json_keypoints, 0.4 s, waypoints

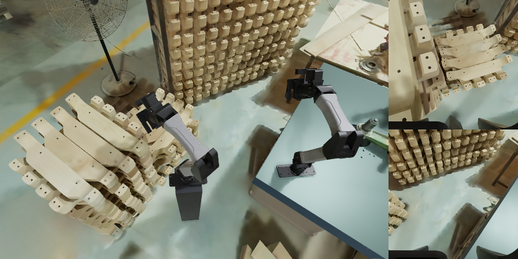R 332 -299 233, 74 -2 -67, -2 -100 1, 74. L 194 429 244, 53 33 -78, 55 -83 3, 74. Camera -394 301 1109, 54 -5 -84, -9 -100 1
{"right": {"points": [243.0, -296.5, 313.7, 332.7, -252.3, 232.4, 331.0, -346.3, 233.8]}, "left": {"points": [130.0, 389.1, 337.3, 220.1, 389.7, 245.2, 168.1, 467.9, 242.7]}}

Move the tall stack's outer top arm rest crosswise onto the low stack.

{"left": {"points": [89.5, 421.3, 335.0, 168.4, 425.6, 233.2, 105.6, 495.5, 230.9]}}
